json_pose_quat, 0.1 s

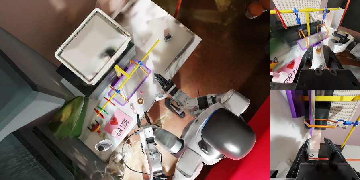R 300 -97 87, 99 -6 -8, 8 1 100, 35. L 234 101 168, 77 -59 -26, -60 -80 1, 24. Camera 246 141 1170, 8 -11 -99, -78 -63 0
{"right": {"position": [0.300, -0.097, 0.087], "rotation": [0.500, 0.531, 0.507, 0.459], "gripper": 0.035}, "left": {"position": [0.234, 0.101, 0.168], "rotation": [0.198, 0.752, -0.249, 0.577], "gripper": 0.024}}

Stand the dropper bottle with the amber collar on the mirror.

{"right": {"position": [0.296, -0.098, 0.085], "rotation": [0.478, 0.540, 0.508, 0.472], "gripper": 0.050}, "left": {"position": [0.235, 0.098, 0.155], "rotation": [0.194, 0.754, -0.244, 0.578], "gripper": 0.052}}
